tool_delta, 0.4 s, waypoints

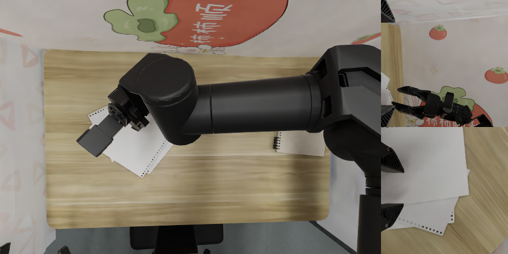R -142 586 8, -27 95 -18, -73 -8 67, 46. L -287 422 -239, 11 13 99, 99 0 -11, 108. Camera 699, 7 100 -3, 100 -7 0

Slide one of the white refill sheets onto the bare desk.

R506523575502502483487 L500500500500500500500
